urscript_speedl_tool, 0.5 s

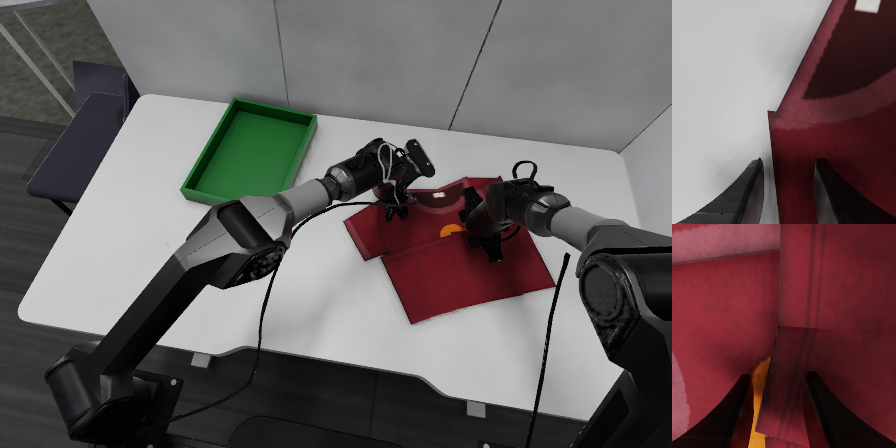R 275 684 354, 7 96 25, 28 23 -93, 26. L 118 688 446, 21 92 33, 45 20 -87, 27. Camera 708, 0 88 48, 100 0 0

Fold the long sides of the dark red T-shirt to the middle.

speedl(in_tool([0.000, -0.002, 0.000, 0.01, 0.00, 0.00]), a=5) # right
rq_move(255) # right
speedl(in_tool([0.000, -0.002, 0.000, 0.00, 0.02, 0.02]), a=5) # left
rq_move(255) # left
